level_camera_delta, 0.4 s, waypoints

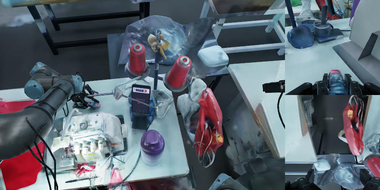R 421 588 350, -8 88 47, -99 -1 -13, 88. L -240 991 482, 76 58 -29, -35 -2 -94, 36. Camera 1019, 0 88 48, 100 0 0

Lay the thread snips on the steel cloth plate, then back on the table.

L503501500500501500464
